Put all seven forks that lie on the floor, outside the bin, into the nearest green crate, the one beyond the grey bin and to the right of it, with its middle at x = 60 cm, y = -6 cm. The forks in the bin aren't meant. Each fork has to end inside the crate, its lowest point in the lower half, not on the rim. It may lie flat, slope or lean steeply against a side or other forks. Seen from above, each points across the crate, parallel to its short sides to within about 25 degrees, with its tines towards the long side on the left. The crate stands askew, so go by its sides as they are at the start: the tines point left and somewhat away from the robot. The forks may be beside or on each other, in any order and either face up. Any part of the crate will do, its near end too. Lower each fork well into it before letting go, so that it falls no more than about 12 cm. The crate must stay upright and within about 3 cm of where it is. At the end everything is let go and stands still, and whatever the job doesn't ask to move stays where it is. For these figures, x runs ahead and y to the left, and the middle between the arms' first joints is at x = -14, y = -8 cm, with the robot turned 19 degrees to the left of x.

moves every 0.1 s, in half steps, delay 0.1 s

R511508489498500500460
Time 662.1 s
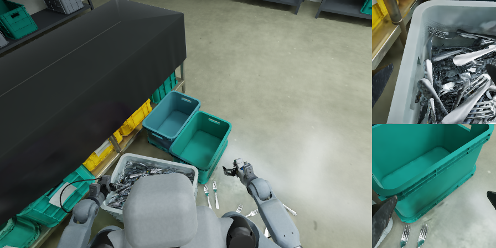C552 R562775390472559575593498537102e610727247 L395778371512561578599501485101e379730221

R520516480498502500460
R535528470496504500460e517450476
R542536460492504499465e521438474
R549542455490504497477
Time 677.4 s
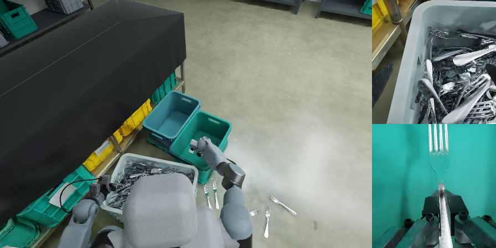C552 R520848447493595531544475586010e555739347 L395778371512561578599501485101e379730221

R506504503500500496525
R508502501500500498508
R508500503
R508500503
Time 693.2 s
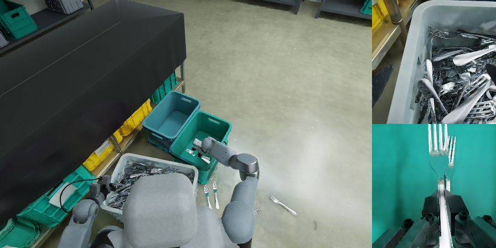C552 R518840440481594529547483587008e572722353 L395778371512561578599501485101e379730221

R502528504497502490492
R506524503497502492492
R504514500e479494510
R500512500498500496492e481492510
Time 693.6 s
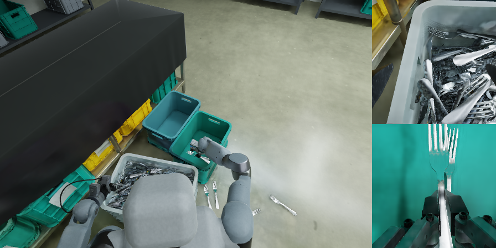C552 R518845441487596527546482587008e564724355 L395778371512561578599501485101e379730221

R504512504501500494492
R500514504501500494492
R498514502
R500512500498502496530
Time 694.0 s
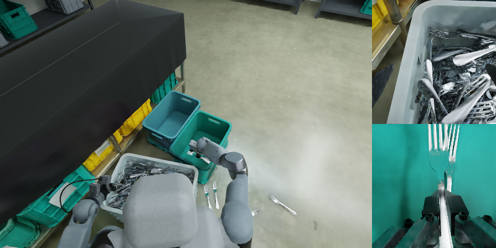C552 R518847442491596527546480587008e560724356 L395778371512561578599501485101e379730221

R500510500498502496530
R498508500500500498525
R498506498500500500508
hold
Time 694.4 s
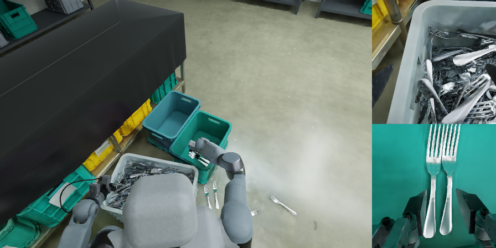C552 R518848442493596526546480586037e558724356 L395778371512561578599501485101e379730221

hold
hold
R503474494495498508500
R505444488491496513500
R523408494490494517500
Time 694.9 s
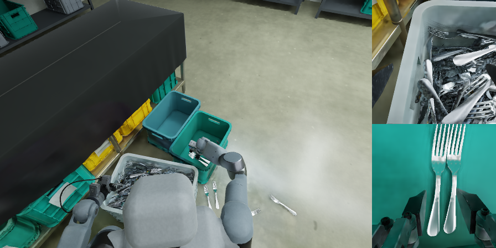C552 R518846440490597523546484588037e561722356 L395778371512561578599501485101e379730221

R525390491490492519500
R535386490490494517500
R541390488492494515500
R548396487495494512500
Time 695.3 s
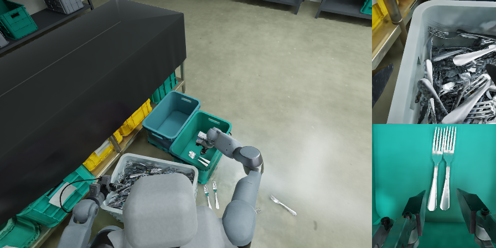C552 R526825438477596515543496590037e578709355 L395778371512561578599501485101e379730221

R556398484495496510500
R558402480495496508500
R563404478497496506500
R563426473498498504500
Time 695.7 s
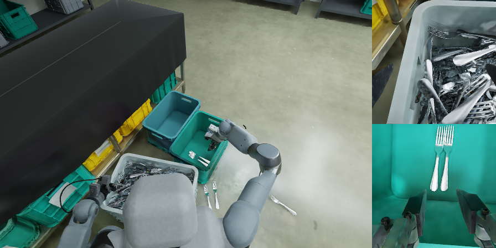C552 R538805434471595510541503591037e592698350 L395778371512561578599501485101e379730221

R564444469
R560470464
R556484464498500500500e538472466
R554500462e531478471
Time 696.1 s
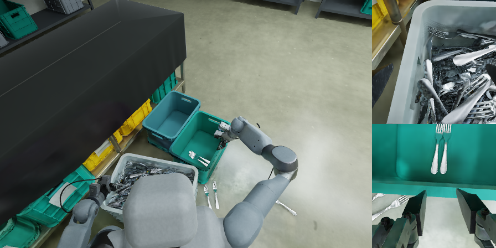C552 R552796428470595509541504591037e603691342 L395778371512561578599501485101e379730221

R556508462498502498500
R556516462496504496500
R554518464
R552520463496502496500
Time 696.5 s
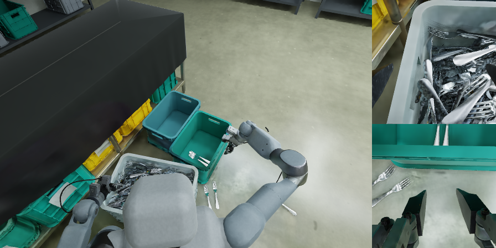C552 R564798420471595508543505590037e609688335 L395778371512561578599501485101e379730221

R556524462496502496500
R552528461496502498500
R554530462496502496500
R554530462496502496500
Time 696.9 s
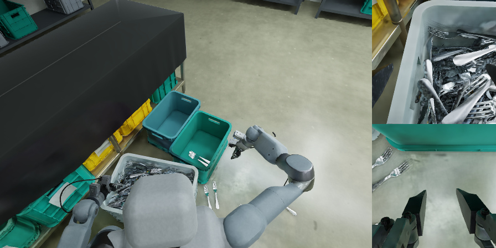C552 R575802413474596507544505589037e613689330 L395778371512561578599501485101e379730221

R550530463496504496500
R554532462496504496500
R552532461496502496500
R554532462497504494500
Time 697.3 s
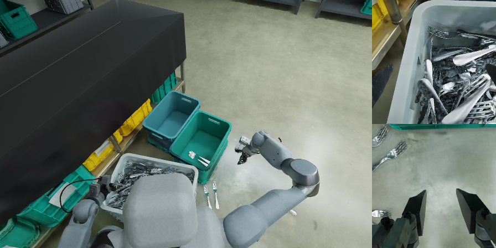C552 R586808406477597505546506588037e616689325 L395778371512561578599501485101e379730221

R554532464497506494500
R552534461497504494500
R552534461497504494500
R554534462497506494500
